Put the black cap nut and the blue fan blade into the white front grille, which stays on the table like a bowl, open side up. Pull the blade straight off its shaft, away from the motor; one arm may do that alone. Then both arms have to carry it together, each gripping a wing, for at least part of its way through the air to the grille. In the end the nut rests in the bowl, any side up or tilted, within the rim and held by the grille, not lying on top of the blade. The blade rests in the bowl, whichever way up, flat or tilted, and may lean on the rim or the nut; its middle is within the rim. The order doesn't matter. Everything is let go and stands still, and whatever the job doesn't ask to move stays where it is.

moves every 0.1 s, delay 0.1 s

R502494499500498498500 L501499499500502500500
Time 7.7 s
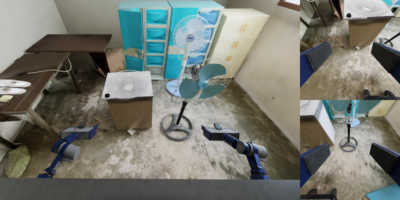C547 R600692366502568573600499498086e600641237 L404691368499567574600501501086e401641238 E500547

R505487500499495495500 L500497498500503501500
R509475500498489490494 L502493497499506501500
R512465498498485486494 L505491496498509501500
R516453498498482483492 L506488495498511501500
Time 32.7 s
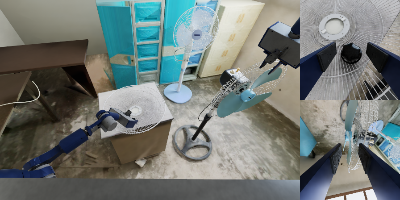C547 R631586375528591530454485587034e635560303 L473692381536580548579500439064e405627284 E500547

L494483492
L491476489
L492468490
L493462491
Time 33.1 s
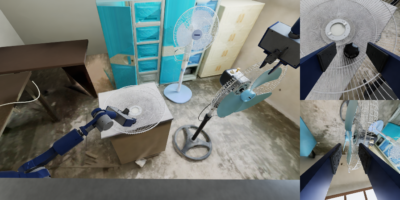C547 R631586375528591530454485587034e635560303 L471683378536580548580501440064e402628282 E500547

L494459493
L494459494
L496470496
L497481497
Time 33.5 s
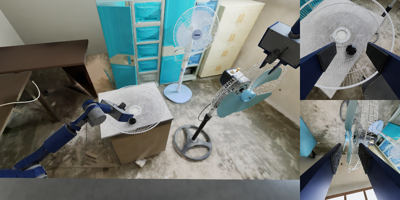C547 R631586375528591530454485587034e635560303 L469666375536580548580500440064e399627284 E500547

L498492498
hold
hold
hold
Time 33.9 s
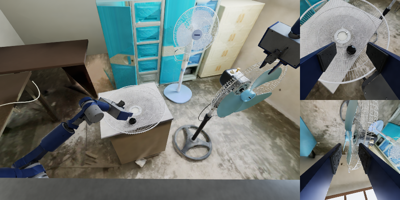C547 R631586375528591530454485587034e635560303 L468663374536580548580500440064e398626285 E500547

R501505502 L502496499501502499500
R503509503 L505492497501504499500
R507516505499499500500 L509483493501507500500
R510522507 L512475490502510500500
R509525508500500500495 L516468488503512499500
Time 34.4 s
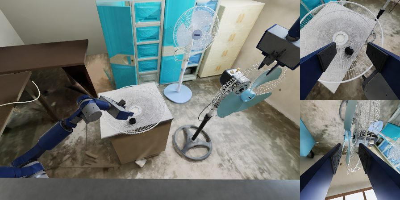C547 R632590377527591531452485587034e636562303 L471658372541579546575501433064e397624286 E500547

R508526508500500500495 L518464486502514499500
R509526508 L519462485502515499500
R508526508 L518462485503514499500
R507523507498501499494 L519463485503514499500
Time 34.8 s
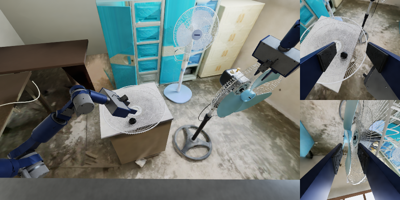C547 R636601380527591531452485587031e637567302 L478642366551577540559502420064e395619292 E500547

R506519506496502498494 L519463485503515500500
R504511503492504496486 L516466487503513500500
R501506501489505494488 L514470489502511499500
R499501501491504496490 L510480492501508499500
